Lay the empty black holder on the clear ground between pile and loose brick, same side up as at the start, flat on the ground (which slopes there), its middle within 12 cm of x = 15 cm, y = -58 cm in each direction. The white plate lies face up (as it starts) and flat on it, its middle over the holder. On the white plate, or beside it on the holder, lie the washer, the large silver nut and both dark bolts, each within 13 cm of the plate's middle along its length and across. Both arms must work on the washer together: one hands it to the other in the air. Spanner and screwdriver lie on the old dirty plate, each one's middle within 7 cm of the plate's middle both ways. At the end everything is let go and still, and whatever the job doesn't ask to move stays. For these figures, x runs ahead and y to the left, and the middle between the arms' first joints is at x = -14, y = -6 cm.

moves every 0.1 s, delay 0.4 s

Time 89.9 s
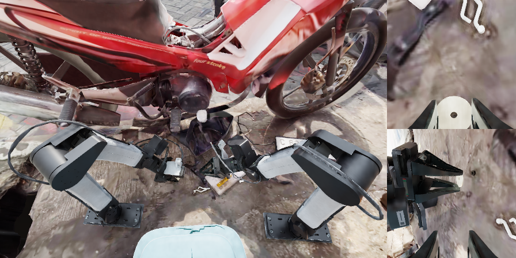C556 R500673314412547499547588502026 L474690313556582489484497401030

L528473506501494488490
L525475507502496491490
L522477509504496493490
L521477511505497493490
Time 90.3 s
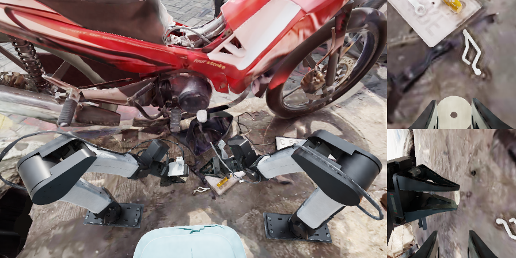C556 R500673314412547499547588502026 L482684310568573495497496400030

L516480512506496494490
L512483514506496495490
L510484514506496496490
L509484514507497496490
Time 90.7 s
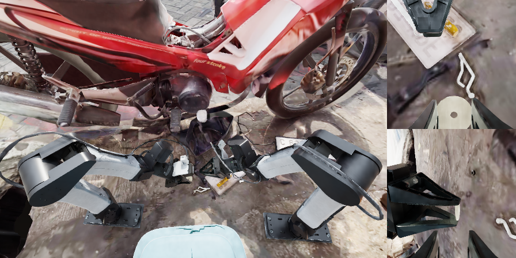C556 R500673314412547499547588502026 L488680309572569494498492400030

L508485513507497496490
L506487512507497497490
L506487512507497497490
L506487512506498496490
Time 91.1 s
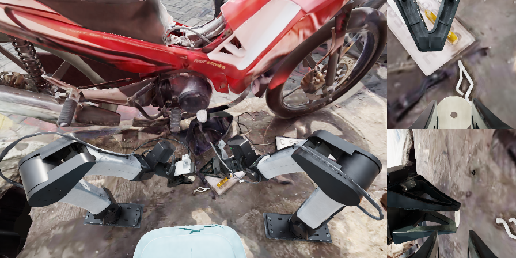C556 R500673314412547499547588502026 L490679309573568494499492400030

L506487512506498496490
L506487512506498496490
L506487512506498496490
L506487512506498496490
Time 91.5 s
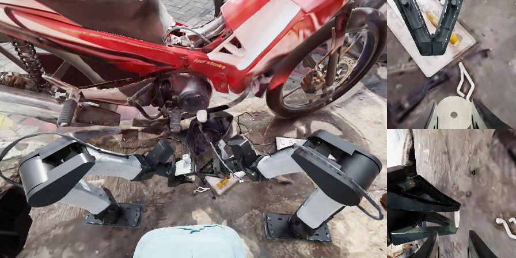C556 R500673314412547499547588502026 L490679309573568494499492400030

L506487512506498496490
L506487511506498496490
L506487511506498496490
L506488511506498497490
L505489511506498497490
L505490511506498497490
L504491510505498497490
L504491510505498497490
L504491510505498497490
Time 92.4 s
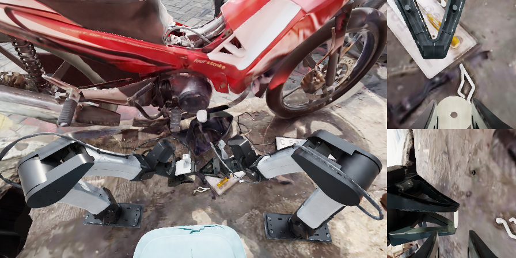C556 R500673314412547499547588502026 L491678309573568495499493400030

L505491509505498497490
L505491509505498497490
L504491508505498498490
L503492507504498498490
L503493507504498498490
L502494506503499498490
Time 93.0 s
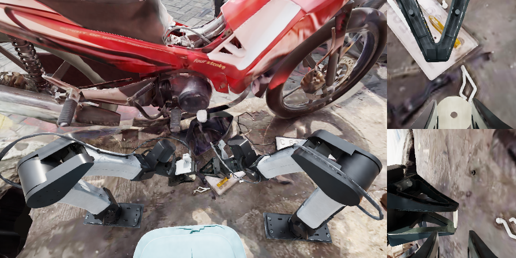C556 R500673314412547499547588502026 L491678310574567496500494400030

L502494506503499499490
L502495506503499499490
R497502498 L503495505503499499490
R494504496 L502495505503499499490
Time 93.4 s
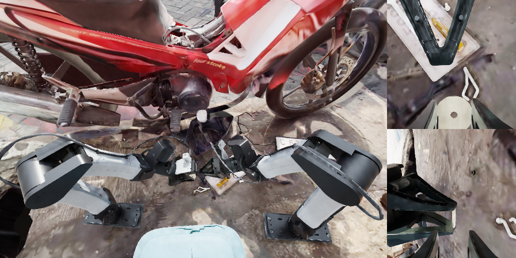C556 R500673314412547499547588502026 L491677310574567497500495400030

R490506497 L502495506503499499490
R487508497 L502495506503499499490
R486512500 L502495506503499499490
R485514503 L502495505503499499490
R487512504500503499500 L502495505503499499490
R489510505500503499500 L502496505
R493508505501503499500 L502496505
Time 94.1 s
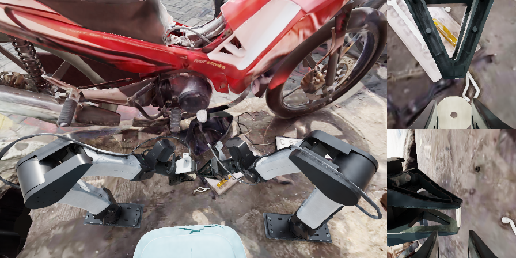C556 R497674312411546497546589503026 L491677310574567497500495400030

R495508504501503499500 L502496504
R497508503 L502496504
R498508502 L501496504
R499508502 L501496504
